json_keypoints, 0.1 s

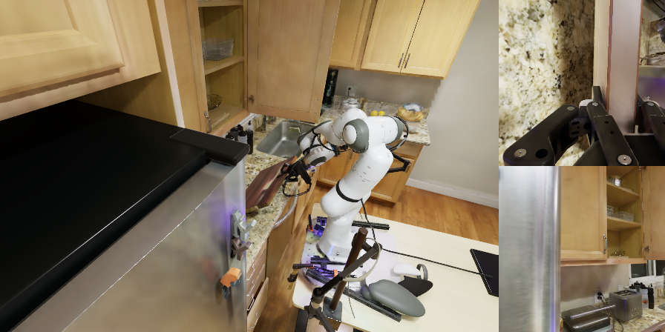R 345 -248 194, 74 15 -65, 67 -7 74, 24. Camera 125 901 1083, 28 -77 -57, -94 -34 0
{"arm": {"points": [256.4, -266.7, 272.7, 330.4, -246.9, 177.7, 360.1, -250.1, 210.6]}}

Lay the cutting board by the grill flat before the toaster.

{"arm": {"points": [230.6, -261.7, 244.8, 323.1, -242.3, 170.1, 334.4, -243.2, 186.6]}}
